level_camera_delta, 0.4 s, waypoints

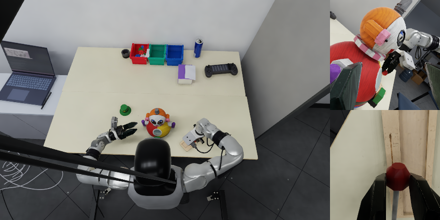R 146 1001 347, -9 99 -7, -58 1 82, 21. L -167 891 377, 93 -19 31, 13 -62 -77, 65. Camera 1058, -2 88 47, 100 2 0

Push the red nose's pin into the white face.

R496494496502495504479 L500500495504496502469
